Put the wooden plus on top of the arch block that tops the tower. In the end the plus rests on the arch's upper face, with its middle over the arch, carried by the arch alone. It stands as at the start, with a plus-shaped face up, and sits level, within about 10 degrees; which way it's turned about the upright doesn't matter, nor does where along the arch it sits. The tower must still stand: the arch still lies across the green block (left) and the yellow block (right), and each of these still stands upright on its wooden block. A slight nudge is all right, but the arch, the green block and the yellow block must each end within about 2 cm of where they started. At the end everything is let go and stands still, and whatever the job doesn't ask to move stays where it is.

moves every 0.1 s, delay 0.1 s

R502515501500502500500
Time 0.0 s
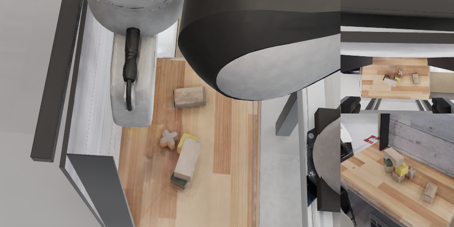C568 R491623315498600502505498600078e607539306

R504530503500504500500
R502525502
R501522502501502501492
R502524502501503500492
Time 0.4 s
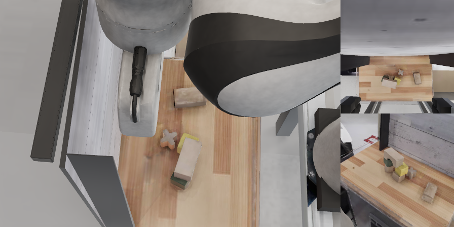C568 R492632316498600503510498600070e604538306

R505538504501505500500
R501525503500503501500
R500520503500502501500
R502526503500503500500
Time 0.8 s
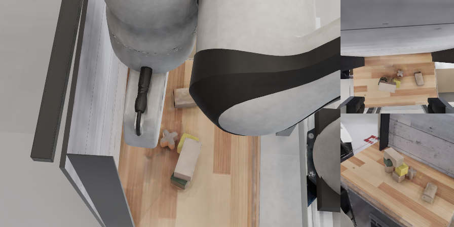C568 R494643317498600503514497599069e598536306

R503539504500505499500
R501525502500503500500
R499520502500502500493
R501526502500504500493
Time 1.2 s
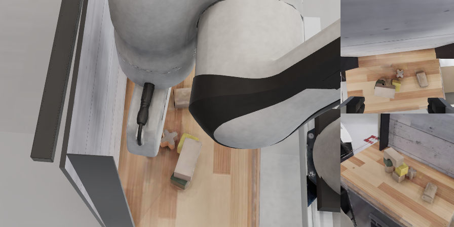C568 R495655318499600503519498598065e587533307

R503539503500505500500
R500525502
R500520503500502500496
R501526503499504499500
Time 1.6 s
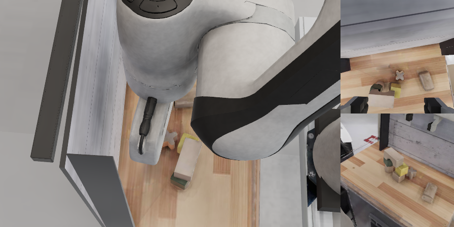C568 R496666319499600502524498597060e573533309

R501539503499504499500
R499526502
R498521502499503500500
R500523502498504499500
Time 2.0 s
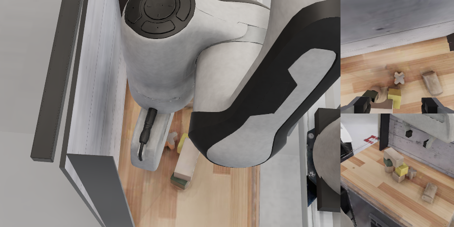C568 R496678320500600501528499596056e559534311

R500532503498503499500
R498527503498502500500
R498517502
R500513501499502500500
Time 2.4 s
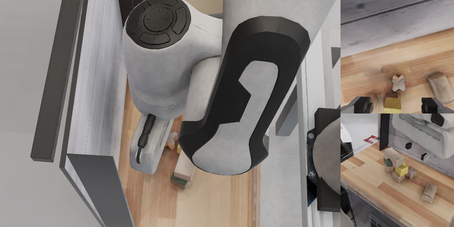C568 R497688321502600498532501595056e546538314

R499512500499502499500
R499511501
R498509501
R499508500499501500500
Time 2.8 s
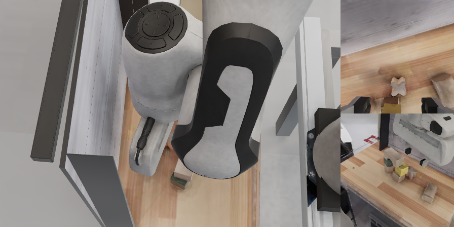C568 R497693321503600497534502594056e540541316

R499508500
R499508501
R499507501499501500500
R500504500
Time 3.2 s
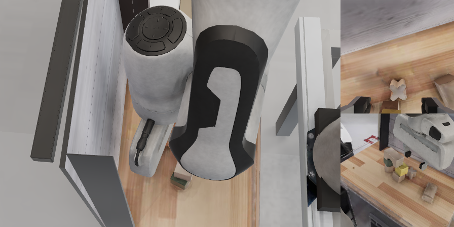C568 R497696321503600496535503594056e536543318

hold
hold
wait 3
R499509500499500499500
R499515501498501499500
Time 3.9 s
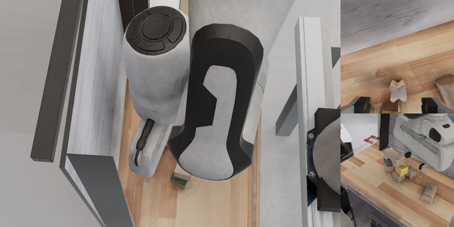C568 R497697321503600495536503593056e534545320

R497518502
R498513503499501500500
R499506500
R499505500499501499500
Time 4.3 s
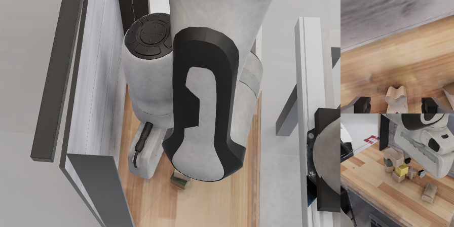C568 R497702322504600493537505593056e528549323

R499506501
R499508501
R498508501
R499508501
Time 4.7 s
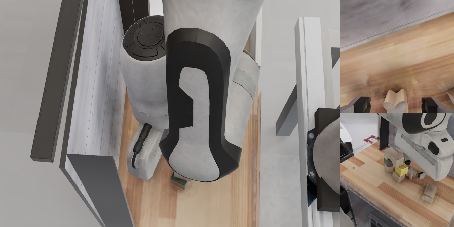C568 R496705322505600492538505592056e526551324

R499506501
R499502501499500500495
R499500501499500500495
R500500501500500500495
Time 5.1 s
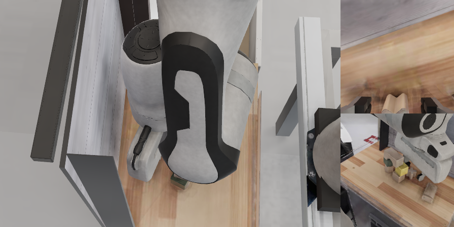C568 R496707322505600491538506592046e524552325

R500500501500500500495
R500500500500500500495
R500500501500500500495
R500500500500500500495
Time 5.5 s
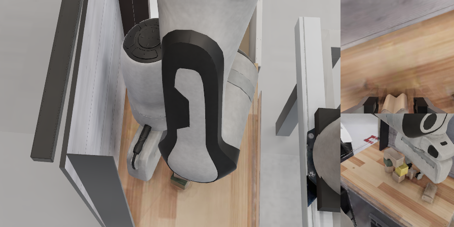C568 R496707322505600492538506592040e524552325

R500500500500500500495
R500500500500500500495
R500500500500500500495
R500500500500500500495
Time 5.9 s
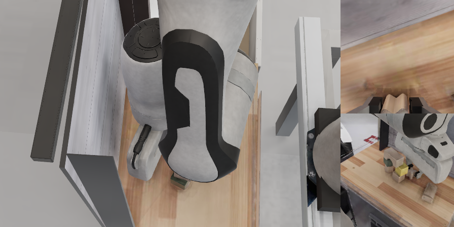C568 R496707322505600492538506592026e524552325

R500500500500500500495
R500500500500500500495
R500500500500500500495
R500500500500500500508
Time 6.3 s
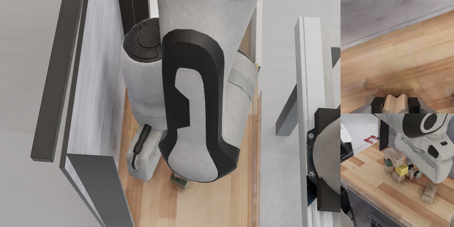C568 R496707322505600492538506592025e524552325

hold
hold
hold
R499491500
R498483500
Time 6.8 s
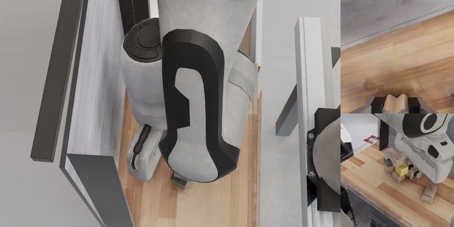C568 R496706322505600492538506592025e526551325

R497469499501499502500
R496462498501498504500
R500458490501498503500
R504456485
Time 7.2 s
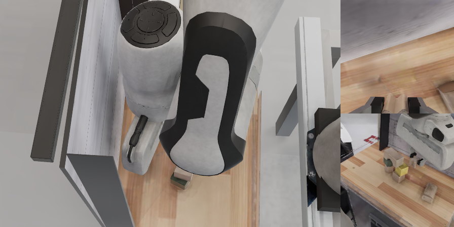C568 R494691321500600493535506593025e540542319

R510468481500499499500
R514482482500499498500
R514493486499500497500
R509493489
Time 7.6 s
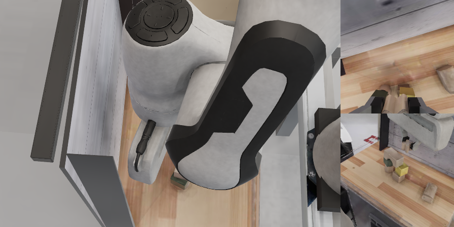C568 R499682314503600493535505594025e555535310

R505493493
R507499494500499499500
R507503495
R505503494
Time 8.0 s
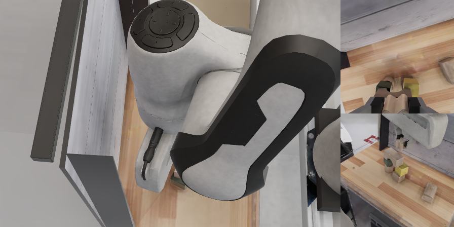C568 R501681311504600493534505594025e558534307

R505502494
R506503494499500499500
R506502495
R504502496
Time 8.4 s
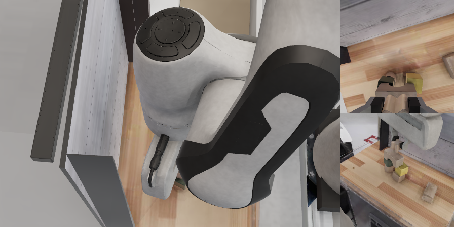C568 R503682309506600492534506594025e558534306

R502501498
hold
hold
hold
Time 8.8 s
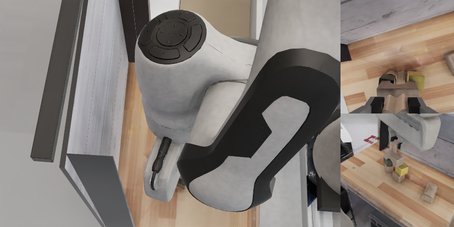C568 R503682308506599492534506594025e557534307

R500503499
R501506499
R501509499
R500505500
R499503501
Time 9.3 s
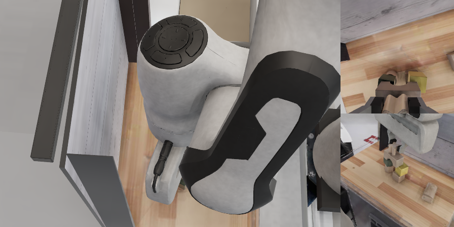C568 R504685308506599492534506594025e555535308

R499502501
R500502501
hold
hold
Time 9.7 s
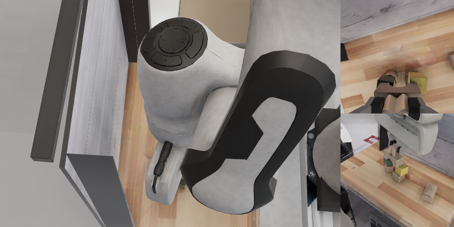C568 R504685308506599492534506594025e553535309

hold
R500500500500500500531
R500500500500500500531
R500500500500500500519
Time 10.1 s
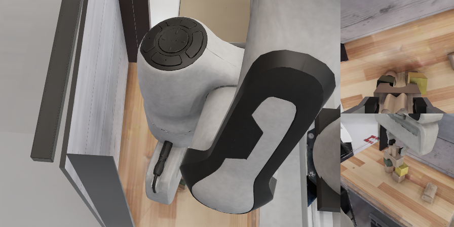C568 R504685308506600492534506594057e553535309

hold
hold
hold
hold
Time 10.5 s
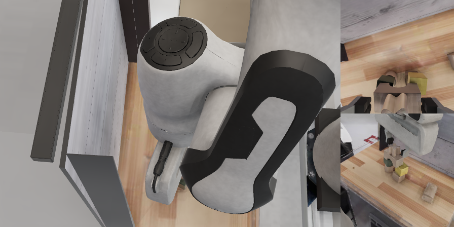C568 R504685308506600492534506594055e555535308

hold
R500493500
R500487500
R500476500500500498523
R501470499500500497523
R500470499500500498511
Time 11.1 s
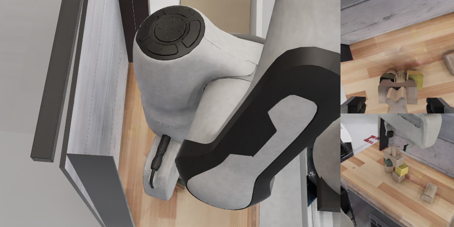C568 R503677309507599492534505594080e565534303

R500473499500500498500
R501487499
R500496500
R501502501
